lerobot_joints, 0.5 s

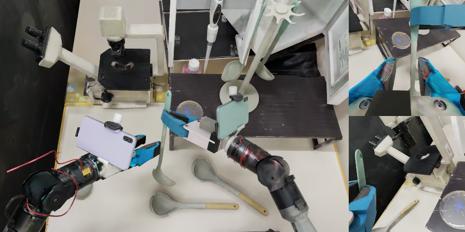R joints 21 62 -63 49 33 119, 327 -12 359, 66 69 -31, 49 -70 -52, 7. L joints -29 61 -74 -19 53 136, 263 37 317, 55 -60 -58, -53 -79 31, 39. Camera -2 3 1046, 43 -5 -90, -4 -100 3
{"right_j1.pos": 20.7, "right_j2.pos": 62.2, "right_j3.pos": -62.7, "right_j4.pos": 48.6, "right_j5.pos": 32.6, "right_j6.pos": 119.2, "right_grip.pos": 5, "left_j1.pos": -29.2, "left_j2.pos": 60.9, "left_j3.pos": -74.1, "left_j4.pos": -19.4, "left_j5.pos": 53.3, "left_j6.pos": 135.7, "left_grip.pos": 28}

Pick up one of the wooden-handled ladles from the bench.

{"right_j1.pos": 13.2, "right_j2.pos": 61.6, "right_j3.pos": -66.7, "right_j4.pos": 51.5, "right_j5.pos": 33.5, "right_j6.pos": 112.8, "right_grip.pos": 0, "left_j1.pos": -19.7, "left_j2.pos": 61.2, "left_j3.pos": -71.1, "left_j4.pos": -20.7, "left_j5.pos": 62.1, "left_j6.pos": 143.5, "left_grip.pos": 28}
